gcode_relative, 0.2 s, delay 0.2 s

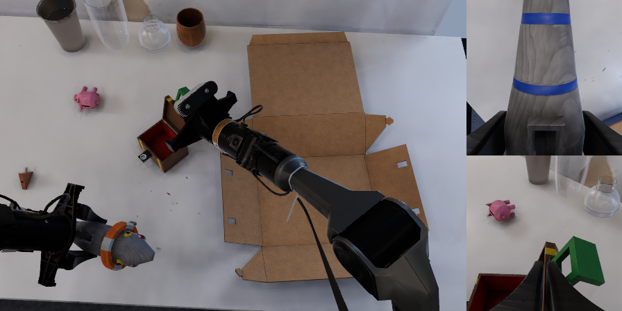R 448 119 138, 61 68 -41, 74 -67 -1, 2. L 181 249 124, 19 -44 -88, 94 -18 30, 54. Camera -3 3 857, 44 1 -90, 5 -100 2

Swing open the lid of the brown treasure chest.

T1 G91 G1 X3.8 Y-2.9 Z-1.2 A0.2 B-0.1 C0.3 S2.6
T2 G91 G1 X0.0 Y0.0 Z0.0 A0.0 B0.0 C0.0 S37.6
